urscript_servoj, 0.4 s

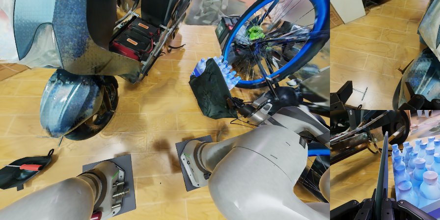R joints 23 -70 -121 -149 7 153 -110, 289 -543 254, 90 28 -33, 20 -95 -26, 10. L joints 17 -50 19 -152 1 128 30, 346 453 600, 48 1 -88, 3 -100 1, 88. Camera 102 -18 787, 30 -17 -94, -21 -97 11
servoj([0.4052, -1.2145, -2.1047, -2.6089, 0.1174, 2.6730, -1.9143]) # right
rq_move(226) # right
servoj([0.2924, -0.8689, 0.3371, -2.6501, 0.0148, 2.2419, 0.5179]) # left
rq_move(0) # left

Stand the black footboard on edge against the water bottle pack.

servoj([0.4511, -1.2195, -2.1262, -2.5651, 0.1071, 2.6497, -1.9118]) # right
rq_move(255) # right
